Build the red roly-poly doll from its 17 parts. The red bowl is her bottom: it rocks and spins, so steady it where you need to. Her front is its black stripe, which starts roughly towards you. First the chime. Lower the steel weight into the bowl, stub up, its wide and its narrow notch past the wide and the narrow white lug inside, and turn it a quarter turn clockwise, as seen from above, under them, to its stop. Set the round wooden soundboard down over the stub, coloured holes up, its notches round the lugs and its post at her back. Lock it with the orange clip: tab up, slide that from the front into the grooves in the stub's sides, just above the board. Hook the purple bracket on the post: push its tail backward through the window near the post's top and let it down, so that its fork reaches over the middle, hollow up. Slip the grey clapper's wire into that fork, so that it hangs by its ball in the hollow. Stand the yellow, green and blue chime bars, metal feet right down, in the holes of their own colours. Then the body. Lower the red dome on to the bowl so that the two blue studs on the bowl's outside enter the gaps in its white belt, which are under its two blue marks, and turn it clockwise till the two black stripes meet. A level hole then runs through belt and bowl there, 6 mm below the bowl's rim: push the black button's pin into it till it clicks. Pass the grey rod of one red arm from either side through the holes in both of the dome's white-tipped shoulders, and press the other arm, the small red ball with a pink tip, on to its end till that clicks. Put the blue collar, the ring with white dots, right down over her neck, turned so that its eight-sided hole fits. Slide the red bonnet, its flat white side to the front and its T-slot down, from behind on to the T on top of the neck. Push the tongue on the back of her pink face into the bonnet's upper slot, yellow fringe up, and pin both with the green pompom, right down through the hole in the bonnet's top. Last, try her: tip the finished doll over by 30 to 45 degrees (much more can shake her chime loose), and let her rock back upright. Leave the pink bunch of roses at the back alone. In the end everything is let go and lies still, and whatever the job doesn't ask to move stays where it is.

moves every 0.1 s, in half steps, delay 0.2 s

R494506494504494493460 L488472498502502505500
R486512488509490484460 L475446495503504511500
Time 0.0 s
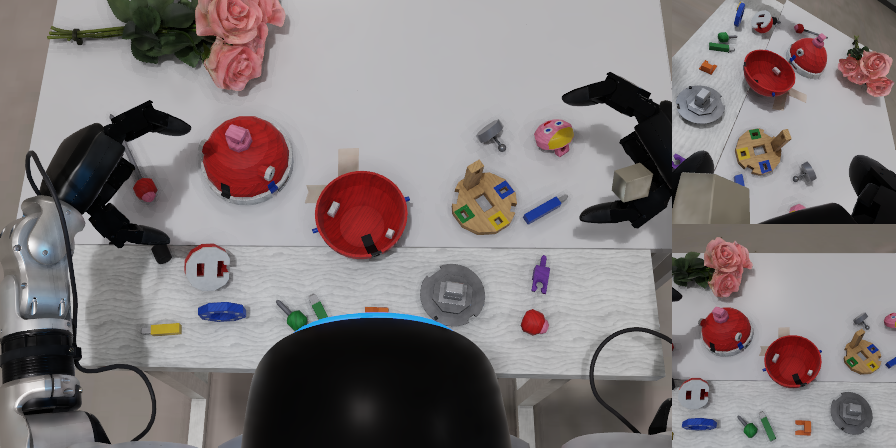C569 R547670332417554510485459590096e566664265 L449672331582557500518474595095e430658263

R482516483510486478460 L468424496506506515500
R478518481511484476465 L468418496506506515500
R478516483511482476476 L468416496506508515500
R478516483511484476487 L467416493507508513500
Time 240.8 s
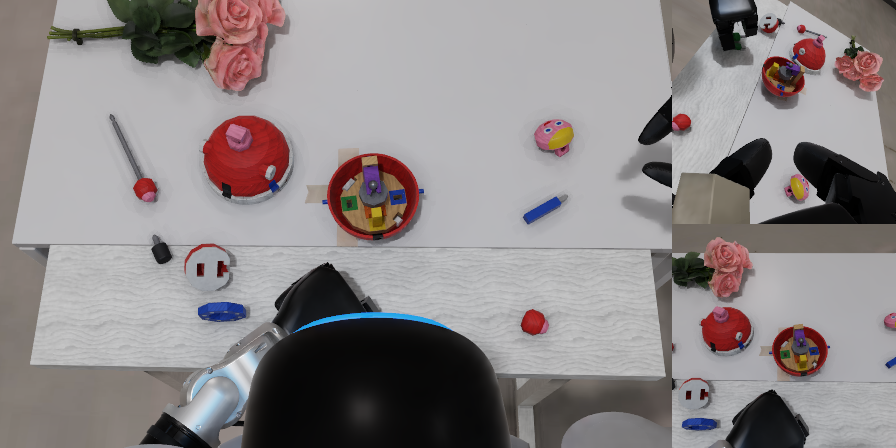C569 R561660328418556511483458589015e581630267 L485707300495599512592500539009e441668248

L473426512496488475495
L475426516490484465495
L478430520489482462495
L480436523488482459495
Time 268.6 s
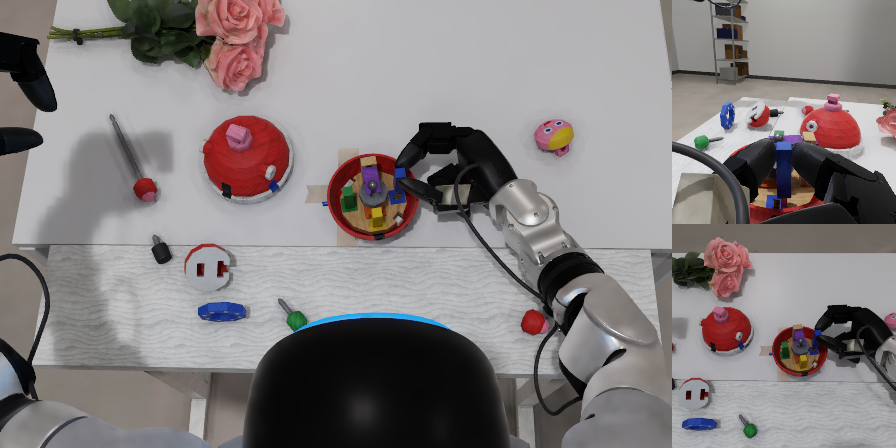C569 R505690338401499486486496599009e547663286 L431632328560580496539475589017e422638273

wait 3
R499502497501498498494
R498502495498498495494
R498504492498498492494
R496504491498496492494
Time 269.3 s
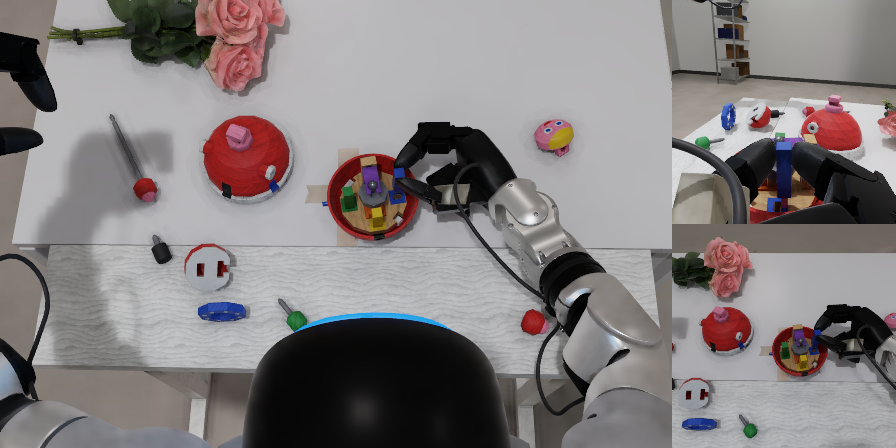C569 R505689338401500486486496599009e548663286 L431632328560580496539475589017e422638273

R495502493498496495494
R497502496
hold
hold
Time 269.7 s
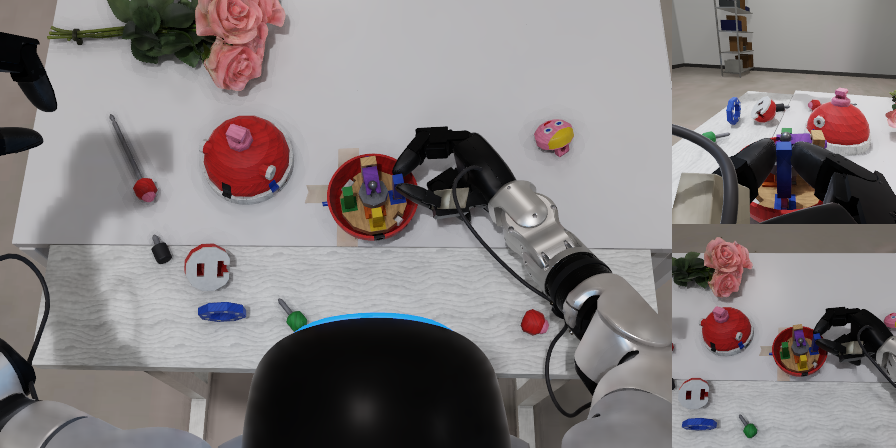C569 R505690336401504484484498599009e550663285 L431632328560580496539475589017e422638273

hold
hold
R499498502502502501494
R501496503
R503496504
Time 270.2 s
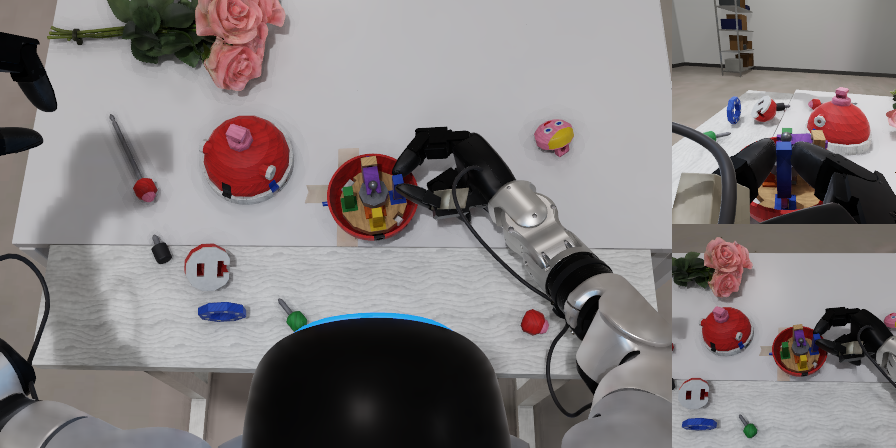C569 R505690336401504484484498599009e551662285 L431632328560580496539475589017e422638273

R500496504
R502496505
R503496504
R503496504
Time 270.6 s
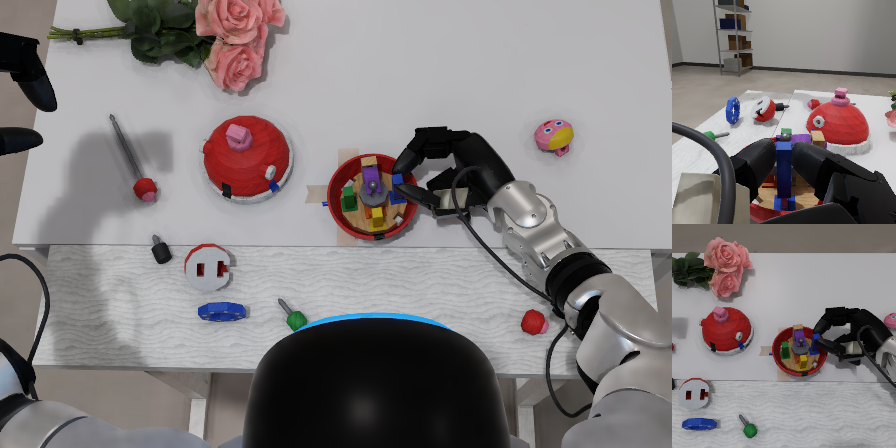C569 R504690336401504484484498599009e551663285 L431632328560580496539475589017e422638273

R502496505
R501498503
R503500504
R501500503
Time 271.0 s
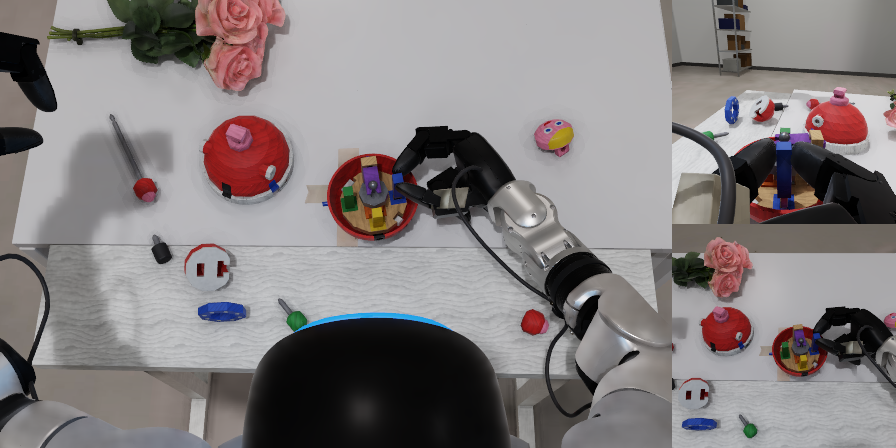C569 R505690337401504485485498599009e550663285 L431632328560580496539475589017e422638273

R502502501
R500504500
hold
R502506501
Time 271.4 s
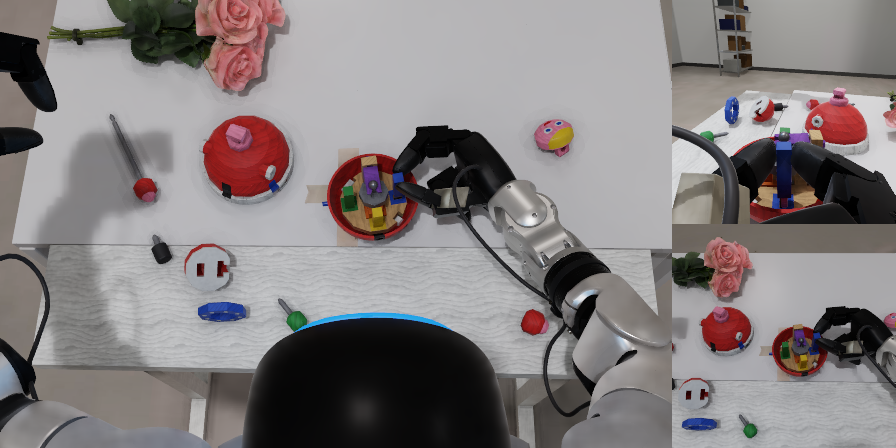C569 R505690337401504484484497599009e550663285 L431632328560580496539475589017e422638273

R502506501
R502506501
R502508501
R502508501
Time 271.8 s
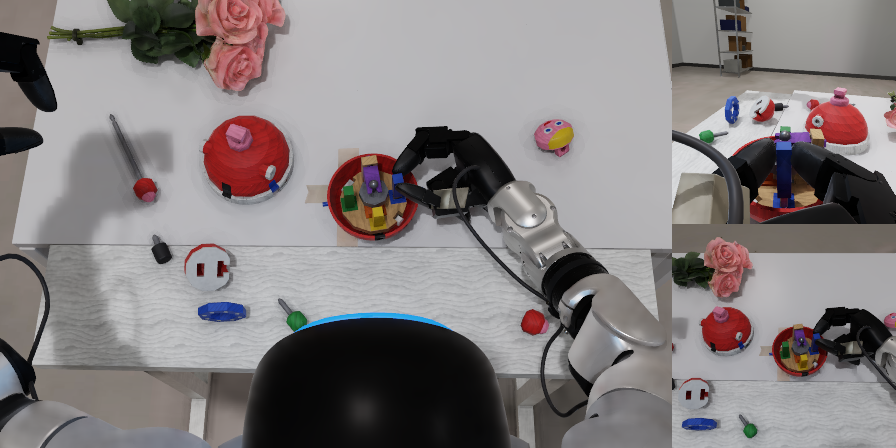C569 R505691337401503484484497599009e549663285 L431632328560580496539475589017e422638273

R502510501
R500508500
R502508501
R502508501
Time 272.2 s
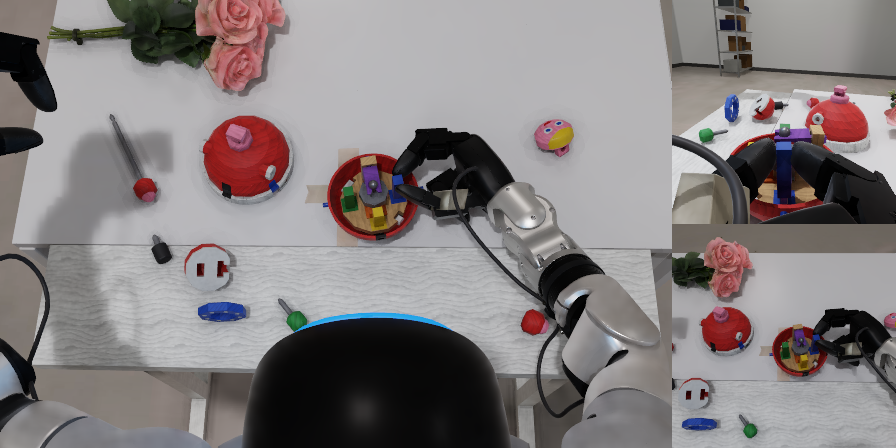C569 R505692337401503484484497599009e548663285 L431632328560580496539475589017e422638273

R502508501
R502508501
R502508501
R502506501
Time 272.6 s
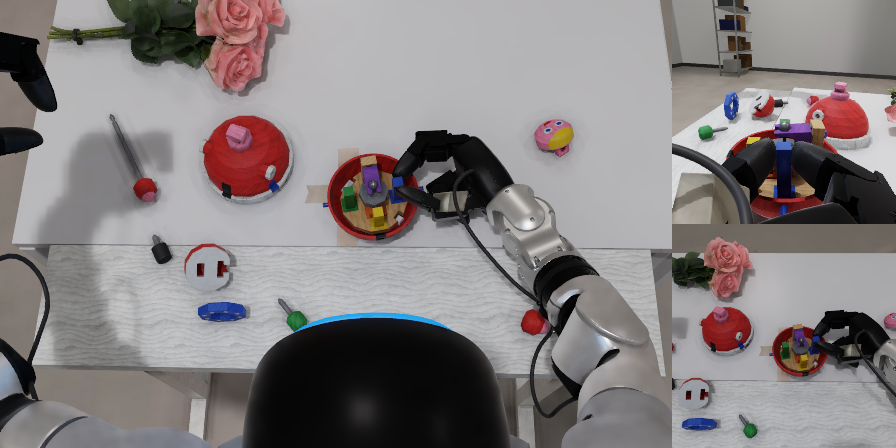C569 R505693337401503484484497599009e546664286 L431632328560580496539475589017e422638273

R502506501
R502506501
R502506501
R502506501
